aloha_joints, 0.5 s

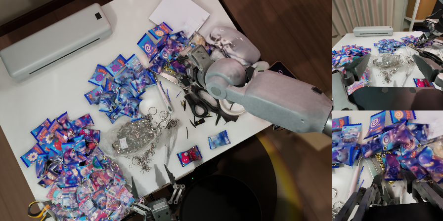R joints 37 84 -95 44 143 -40 24, 775 -22 18, 46 11 -88, 23 -97 0, 38. L joints 59 -44 -17 -131 -56 32 -33, 541 213 146, 95 -15 -27, -15 -99 1, 88. Camera 450 210 1214, 20 -11 -98, -48 -88 0
[1.025, -0.764, -0.288, -2.293, -0.971, 0.564, -0.572, 1.00, 0.642, 1.458, -1.660, 0.772, 2.490, -0.693, 0.423, 0.43]

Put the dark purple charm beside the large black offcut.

[1.025, -0.764, -0.288, -2.293, -0.971, 0.564, -0.572, 1.00, 0.680, 1.447, -1.666, 0.801, 2.523, -0.713, 0.445, 0.35]
